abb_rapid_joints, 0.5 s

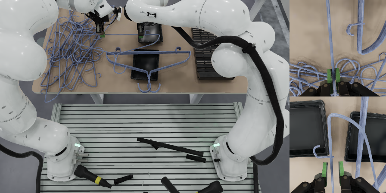R joints 28 30 14 -81 -8 110 134, 547 31 113, 0 -1 -100, -100 -2 0, 19. L joints -15 9 -3 -112 0 118 71, 547 232 111, -7 -1 -100, -100 -2 7, 5. Camera -192 7 945, 42 0 -91, 0 -100 0
T_ROB_R: MoveAbsJ [28.4,30.3,14.2,-81.5,-7.7,110.3,133.5], vmax, fine, tool0;
T_ROB_R: g_MoveTo 19.4;
T_ROB_L: MoveAbsJ [-15.2,8.7,-2.7,-112.3,0.4,118.4,71.2], vmax, fine, tool0;
T_ROB_L: g_MoveTo 4.6;

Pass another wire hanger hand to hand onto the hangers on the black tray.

T_ROB_R: MoveAbsJ [28.3,30.4,14.1,-81.7,-7.5,111.1,133.4], vmax, fine, tool0;
T_ROB_R: g_MoveTo 0.0;
T_ROB_L: g_MoveTo 0.2;
